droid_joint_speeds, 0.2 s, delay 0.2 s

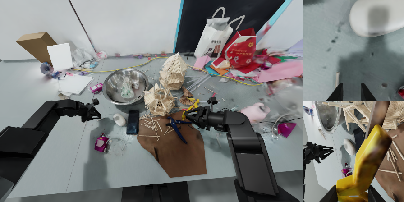R joints 16 15 -2 -127 -72 -33 72, 378 -139 230, 38 75 -54, -20 -50 -84, 30. L joints 11 -44 -13 63 32 -71 -44, 436 367 69, 5 -46 -89, -86 -47 20, 18. Torso joints 0. Base. Camera 217 25 650, 49 1 -87, 0 -100 -1

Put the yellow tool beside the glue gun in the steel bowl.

[0.00, 0.15, 0.27, 0.01, -0.10, 0.34, -0.11, 0.77, -0.02, -0.09, -0.27, 0.09, 1.07, 0.28, -0.32, 0.74, 0.000, 0.000, 0.000, 0.00]
